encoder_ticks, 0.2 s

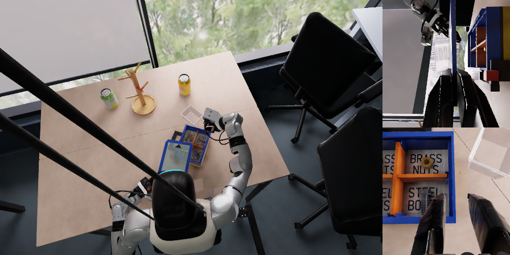R joints -73 -47 31 42 11 31 77, 390 -142 106, 28 60 -75, 90 -43 -1, 22. L joints 16 29 13 -32 46 -55 -12, 191 62 132, 55 -83 2, 2 -1 -100, 4. Camera -87 -39 1041, 46 -3 -89, -11 -99 -2
1214,1513,2402,2523,2175,2397,2920,22,2227,2373,2199,1688,2572,1418,1912,4

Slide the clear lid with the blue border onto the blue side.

1216,1515,2407,2529,2190,2390,2919,23,2340,2330,2269,1759,2773,1182,2113,0
